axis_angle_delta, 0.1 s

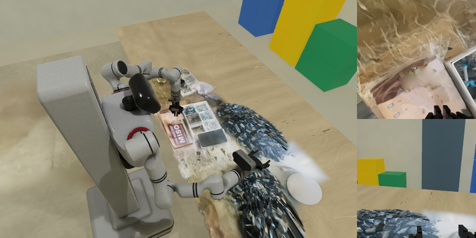R 522 -332 175, 93 25 -25, 26 -97 1, 63. L 291 193 44, 0 -1 -100, 82 -57 0, 8. Camera -59 -686 1105, 25 60 -76, 92 -39 0

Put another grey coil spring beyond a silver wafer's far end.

left position: 0.7 -0.5 0.1; rotation: 0.00 0.00 1.00 7.3; gripper: 0.7
